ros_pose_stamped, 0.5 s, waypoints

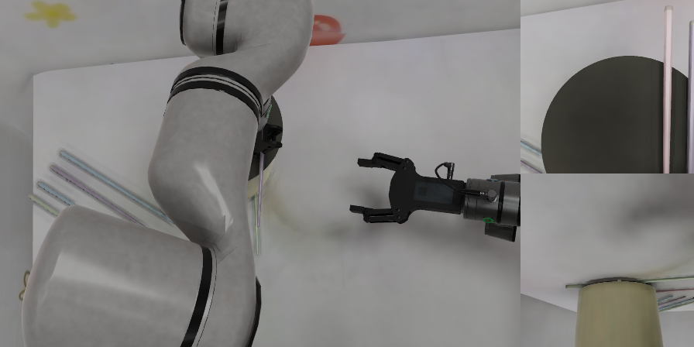R 310 -149 124, 39 85 -36, -91 41 -3, 62. L 374 10 223, -1 1 -100, -26 -97 0, 14. Camera 183 34 902, 22 -5 -97, -22 -98 0
right_pose: {position: {x: 0.3099, y: -0.1489, z: 0.1240}, orientation: {x: -0.457, y: 0.687, z: 0.296, w: 0.480}}
right_gripper: {position: 0.0620}
left_pose: {position: {x: 0.3745, y: 0.0103, z: 0.2231}, orientation: {x: -0.991, y: 0.131, z: 0.003, w: 0.003}}
left_gripper: {position: 0.0139}

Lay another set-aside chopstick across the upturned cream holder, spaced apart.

right_pose: {position: {x: 0.3098, y: -0.1488, z: 0.1240}, orientation: {x: -0.458, y: 0.687, z: 0.296, w: 0.481}}
left_pose: {position: {x: 0.3541, y: 0.1190, z: 0.2258}, orientation: {x: -0.997, y: -0.073, z: -0.002, w: 0.003}}
left_gripper: {position: 0.0143}
